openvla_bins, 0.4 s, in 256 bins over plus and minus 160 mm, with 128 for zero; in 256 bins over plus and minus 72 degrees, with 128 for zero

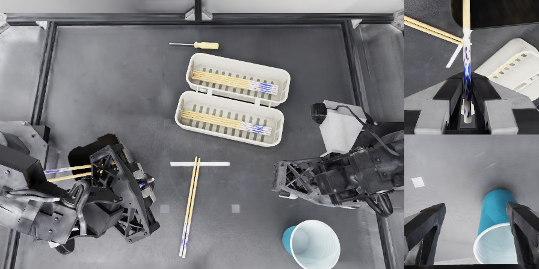R 192 101 522, -1 29 96, 99 17 -4, 56. L -102 90 523, 27 -3 96, -44 -89 10, 2. Camera 691, 0 -28 -96

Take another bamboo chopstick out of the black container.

128 128 128 128 128 128 255 163 101 69 130 131 126 0
